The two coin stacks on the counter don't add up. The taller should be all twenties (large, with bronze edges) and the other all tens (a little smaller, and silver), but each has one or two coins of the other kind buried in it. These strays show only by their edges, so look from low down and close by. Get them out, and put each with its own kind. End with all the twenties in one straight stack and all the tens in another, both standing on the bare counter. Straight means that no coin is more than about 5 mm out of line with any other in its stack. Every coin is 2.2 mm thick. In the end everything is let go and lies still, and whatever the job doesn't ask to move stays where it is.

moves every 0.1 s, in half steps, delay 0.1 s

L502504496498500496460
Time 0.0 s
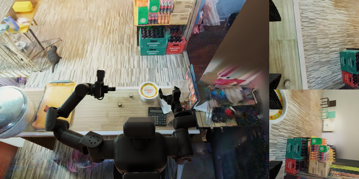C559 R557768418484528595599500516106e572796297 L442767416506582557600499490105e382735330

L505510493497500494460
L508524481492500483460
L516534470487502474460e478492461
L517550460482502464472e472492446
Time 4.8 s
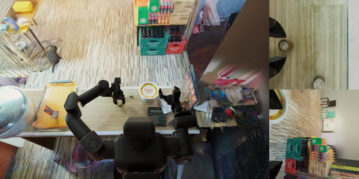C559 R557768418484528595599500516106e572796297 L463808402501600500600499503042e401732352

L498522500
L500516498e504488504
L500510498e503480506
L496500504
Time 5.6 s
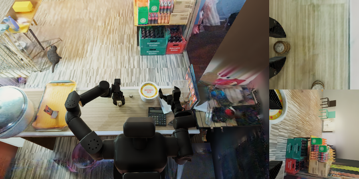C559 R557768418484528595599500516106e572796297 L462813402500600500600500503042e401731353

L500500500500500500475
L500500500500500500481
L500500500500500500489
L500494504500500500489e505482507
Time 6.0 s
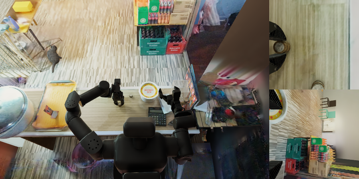C559 R557768418484528595599500516106e572796297 L462813402500600500600500503029e401730353

L499488508500500500489e507476507
L495486530
L495490544
L494494554
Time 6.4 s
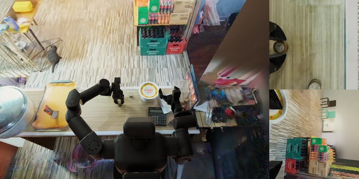C559 R557768418484528595599500516106e572796297 L462811406500600500600500503029e404727355

L493496556
L495504546
L496512534
L496522516
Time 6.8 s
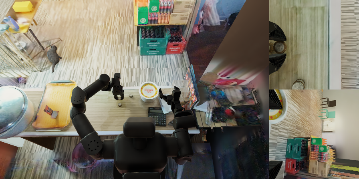C559 R557768418484528595599500516106e572796297 L462811415501600500600499503029e410727359

L496530504
L498532498
L498530498
L498522498
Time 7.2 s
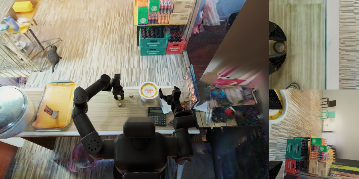C559 R557768418484528595599500516106e572796297 L461816417501600501600499503029e412729360

L498514500
L500506500
hold
hold
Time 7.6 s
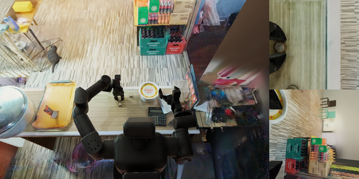C559 R557768418484528595599500516106e572796297 L461818416500600500600500503029e413731360

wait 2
L498502500500500502514
L498502500500500502512
L500494498500500500510
L498484498
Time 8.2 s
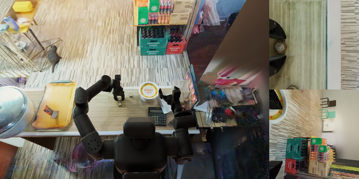C559 R557768418484528595599500516106e572796297 L461819416500600500600500503038e413730360

L502468484
L503456472
L507464457
L508476449
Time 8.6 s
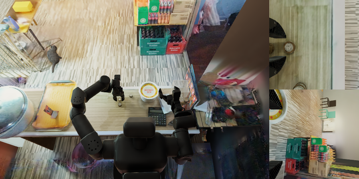C559 R557768418484528595599500516106e572796297 L461813412499600500600501503040e408728358

L508490451
L507496459
L503498476
L501500490
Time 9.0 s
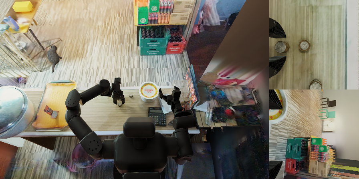C559 R557768418484528595599500516106e572796297 L462811404500600500600500503040e402728354

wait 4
L498502500
L498504500
L500508498
L500510498
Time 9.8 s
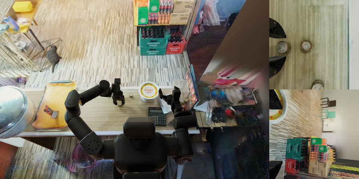C559 R557768418484528595599500516106e572796297 L462812403500600500600500503040e402728353

L500508498
L500506500
hold
Le504490502
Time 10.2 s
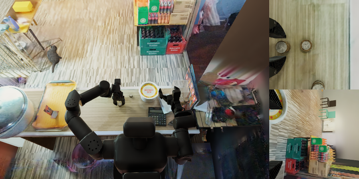C559 R557768418484528595599500516106e572796297 L462813402500600500600500503040e402728353

Le504490502
hold
hold
hold
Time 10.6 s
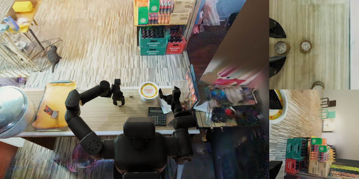C559 R557768418484528595599500516106e572796297 L462813402500600500600500503040e402727354

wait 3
L500500500500500500473
L500500500500500500473
L500500500500500500479
L500500500500500500489
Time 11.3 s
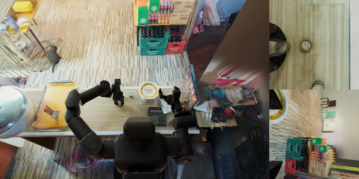C559 R557768418484528595599500516106e572796297 L462813402500600500600500503025e402727354

L505492505500500500489
L511482511500500500489
L531480530
L549482546
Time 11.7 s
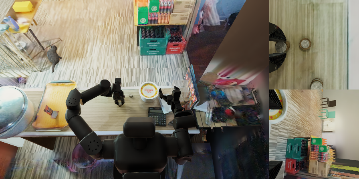C559 R557768418484528595599500516106e572796297 L464812404500600500600500503025e405727355

L565488562
L570494571
L568498568
L563502560
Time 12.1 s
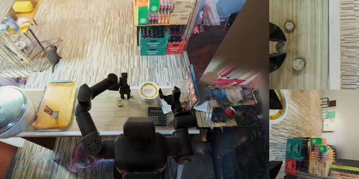C559 R557768418484528595599500516106e572796297 L476809415500600500600500503025e418726363

L543508543
L529512528
L509512513
L502512502e508522499
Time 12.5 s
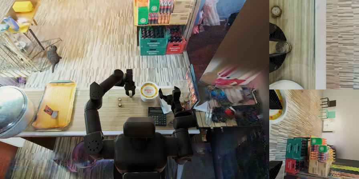C559 R557768418484528595599500516106e572796297 L486810424500600500600500503025e435728367

L496510500e498520498
L502506496
hold
hold
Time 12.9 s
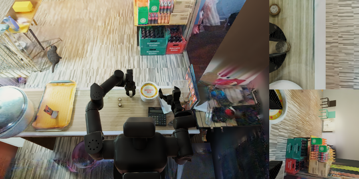C559 R557768418484528595599500516106e572796297 L486812424500600500600500503025e436730367

hold
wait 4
L500500500500500500516
L500500500500500500516
L500504500500500500513
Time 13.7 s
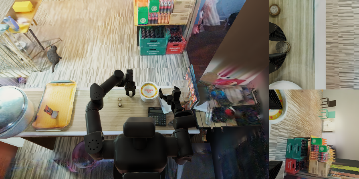C559 R557768418484528595599500516106e572796297 L486812424500600500600500503031e436731367

L500506500500500500505
L502510498
L502514498
L502514498
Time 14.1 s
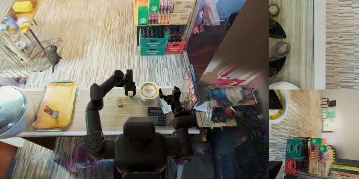C559 R557768418484528595599500516106e572796297 L486813424500600500600500503039e436731367

L502510498
L502506498e504514498
Le502512498
L506502499
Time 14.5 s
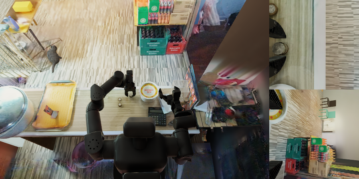C559 R557768418484528595599500516106e572796297 L485815424499600501600501503039e437733367

hold
hold
L504498498
L504498498
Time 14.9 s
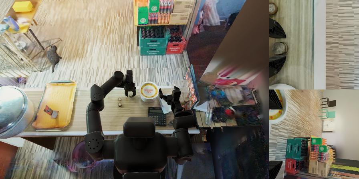C559 R557768418484528595599500516106e572796297 L486815424500600500600500503039e437733367

L504498498
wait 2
L502498500500500500478
L502498500500500500478
L502498500500500500483
L502498500500500500489
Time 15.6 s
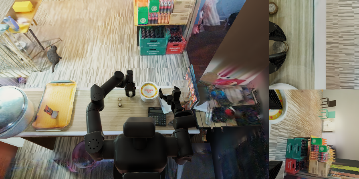C559 R557768418484528595599500516106e572796297 L486815424500600500600500503029e437733367

L496490496500500500489
L489482491500498500489
L469482472
L453484456
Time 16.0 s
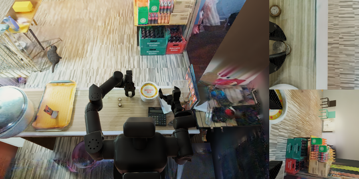C559 R557768418484528595599500516106e572796297 L485813423499600500600501504029e434733366

L437492438
L432494430
L432498432
L437502436
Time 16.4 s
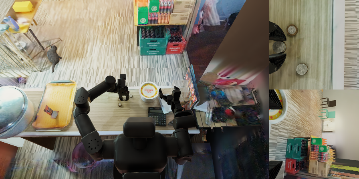C559 R557768418484528595599500516106e572796297 L471811411500600500600500504029e413732359

L457506455e445484467
L473510469e468482480
L486508486
L493510495
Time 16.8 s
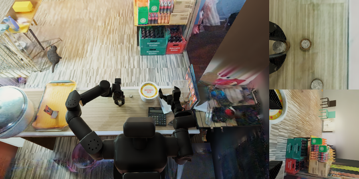C559 R557768418484528595599500516106e572796297 L463812403500600500600500504029e402730354

L498506500
hold
hold
hold
L500502500500500500514
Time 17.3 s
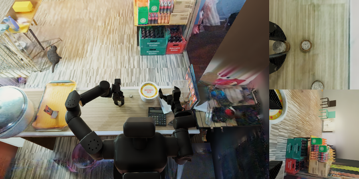C559 R557768418484528595599500516106e572796297 L463813403500600500600500504029e402730353

L500502498500500500512
L500498500500500500510
L500496500
L500496500
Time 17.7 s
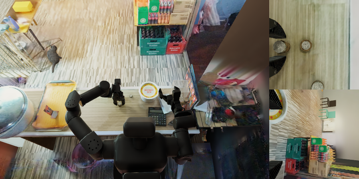C559 R557768418484528595599500516106e572796297 L463813402500600500600500504039e402730353

Le502488502
Le502488502
hold
hold
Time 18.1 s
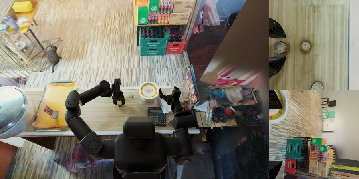C559 R557768418484528595599500516106e572796297 L462813403500600500600500504040e402728353

hold
hold
hold
hold
L500500500500500500473
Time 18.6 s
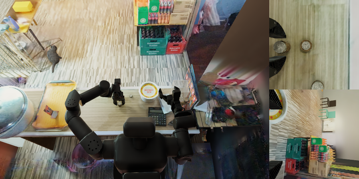C559 R557768418484528595599500516106e572796297 L463813403500600500600500504040e402728353

L500500500500500500473
L500500500500500500480
L500500500500500500488
L505494505500500500488
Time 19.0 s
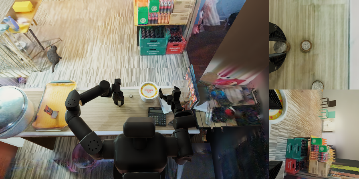C559 R557768418484528595599500516106e572796297 L463813403500600500600500504026e402728354

L511486509500500500488
L529486530e535484524
L545490548e556486537
L559494563
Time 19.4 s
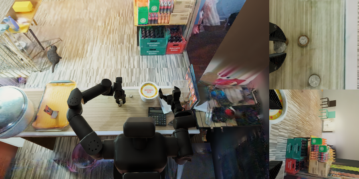C559 R557768418484528595599500516106e572796297 L466811405500600500600500504026e405727356

L566498570
L568502568
L563506562
L543516545
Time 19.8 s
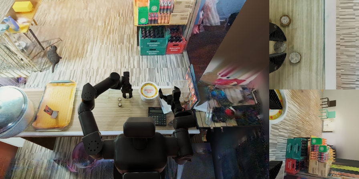C559 R557768418484528595599500516106e572796297 L481810419500600500600500503026e425727365

L527522529
L506522515e528530501
L500518504e510528497
L500510498
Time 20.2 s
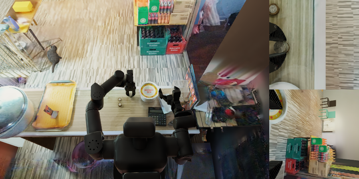C559 R557768418484528595599500516106e572796297 L486814424499600501600501503026e437730367

hold
hold
hold
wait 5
L500502500500500500515
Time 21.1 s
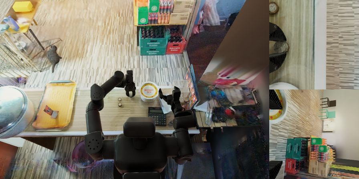C559 R557768418484528595599500516106e572796297 L486814424500600500600500504026e437732367

L500500500500500500515
L500504500500500500513
L500506500500500500505
L500512500
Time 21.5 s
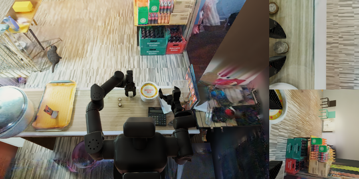C559 R557768418484528595599500516106e572796297 L486815424500600500600500504039e437732367

L502514500
L502514498
L502510498
L500506500
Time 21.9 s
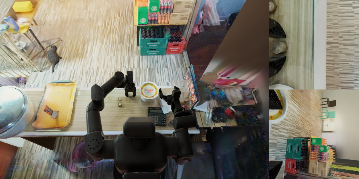C559 R557768418484528595599500516106e572796297 L486817424500600500600500504040e437733367

Le502512498
Le502510498
L506502497
hold
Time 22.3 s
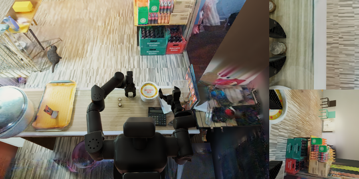C559 R557768418484528595599500516106e572796297 L486817424499600500600501503040e437735367

hold
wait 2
L502500500500500498478
L502500500500500498478
L500500500500500500483
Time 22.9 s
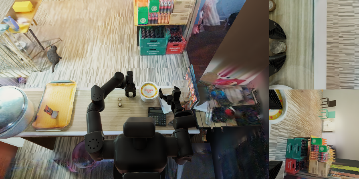C559 R557768418484528595599500516106e572796297 L486817424500600500600500504032e437735367

L500500500500500500489
L493490495500500500489
L487480488500500500489
L469466472
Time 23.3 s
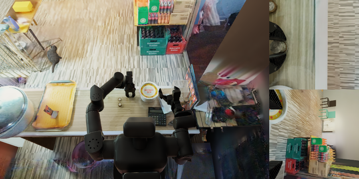C559 R557768418484528595599500516106e572796297 L485817424500600500600500504029e436735366

L457458459
L438472442
L434486432
L434496432
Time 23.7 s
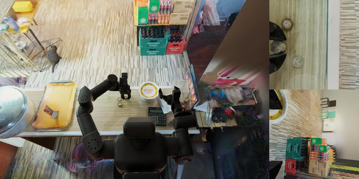C559 R557768418484528595599500516106e572796297 L474811414500600500600500504029e417732361

L439498438
L457502457e449480470
L473508473e472478483
L487506488
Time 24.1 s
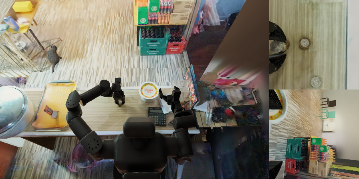C559 R557768418484528595599500516106e572796297 L464812403501600500600499504029e402731354

L492508497
L498502502
L500502502
hold
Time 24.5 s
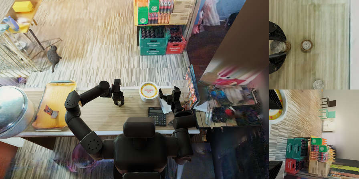C559 R557768418484528595599500516106e572796297 L463812402501600500600499504029e401730353

hold
L500500502500500502514
L500500502500500502512
L500496500500500500510
L500494500
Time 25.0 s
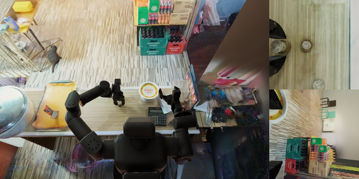C559 R557768418484528595599500516106e572796297 L463813402500600500600500503037e401730353

L498494500
L500496500e500486502
Le502486502
hold
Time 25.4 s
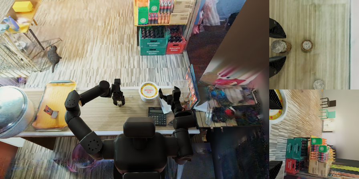C559 R557768418484528595599500516106e572796297 L463812402500600500600500504040e401729353

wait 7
L500502500
hold
hold
hold
hold
L498502502500500500473
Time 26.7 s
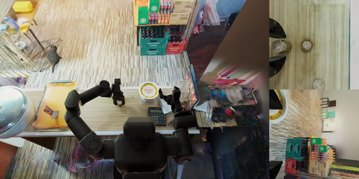C559 R557768418484528595599500516106e572796297 L463812402500600500600500504040e401728353

L498502502500500500473
L498502500500500500480
L498502500500500500488
L504494502500500502488
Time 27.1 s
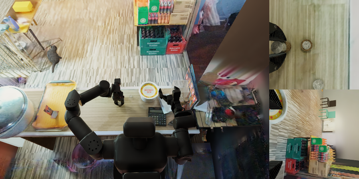C559 R557768418484528595599500516106e572796297 L463812402500600500600500504026e402728353

L509488507500500502488
L529486528
L541488545e550486534
L559492559e575490543
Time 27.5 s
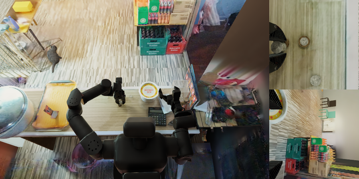C559 R557768418484528595599500516106e572796297 L465811404499600500600501504026e404727355

L564496570
L568500568
L565502564
L549512548
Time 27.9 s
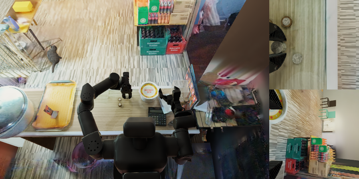C559 R557768418484528595599500516106e572796297 L480810418499600500600501503026e424727365

L532522534
L512530518
L501532506e516532498
L496524500e502530496
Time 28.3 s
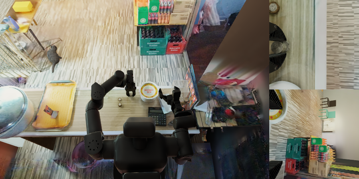C559 R557768418484528595599500516106e572796297 L486814424499600501600501503026e437730367

L504516496
L502504500
hold
hold
